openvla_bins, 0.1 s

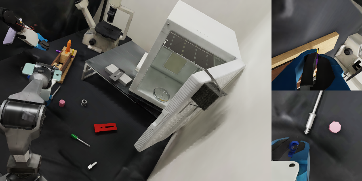R -467 61 912, -40 39 83, 92 16 36, 23. L -546 -266 1139, 15 24 96, 16 -96 21, 0. Camera 867, 37 -66 -66

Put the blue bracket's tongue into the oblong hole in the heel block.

126 123 131 133 128 130 11 128 128 128 128 128 128 0
